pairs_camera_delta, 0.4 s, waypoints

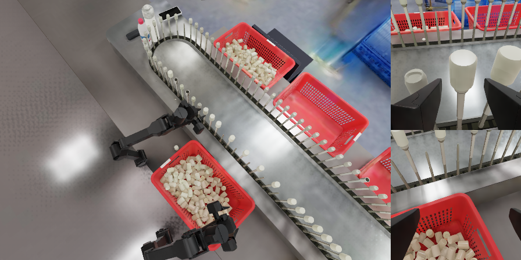R 153 377 858, 72 -8 69, 36 89 -28, 86. L 31 -89 1073, 76 -34 55, 54 80 -26, 40. Camera 1342, 1 -31 -95

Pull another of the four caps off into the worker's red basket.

R: position x=+0 y=+0 z=+0 | L: position x=+21 y=-15 z=+4 rotation rx=+0.0 ry=+0.2 rz=+0.2
